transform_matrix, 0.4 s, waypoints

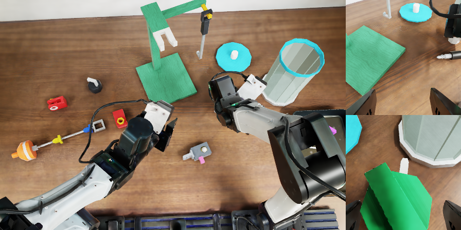R 367 -234 56, 52 -49 -69, -68 -73 1, 78. L 285 20 143, 72 -49 -50, -55 -83 2, 53. Camera -1 5 890, 36 0 -93, -4 -100 -1
right matrix: 0.515 -0.678 0.524 0.367 -0.465 -0.735 -0.494 -0.234 0.720 0.011 -0.694 0.056; gripper: 0.078
left matrix: 0.426 -0.552 0.717 0.285 -0.259 -0.833 -0.488 0.020 0.867 0.022 -0.498 0.143; gripper: 0.053

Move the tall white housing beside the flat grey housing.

right matrix: 0.523 -0.666 0.532 0.375 -0.474 -0.746 -0.468 -0.237 0.709 -0.007 -0.705 0.045; gripper: 0.077
left matrix: 0.426 -0.552 0.717 0.285 -0.258 -0.834 -0.488 0.020 0.867 0.023 -0.498 0.143; gripper: 0.054
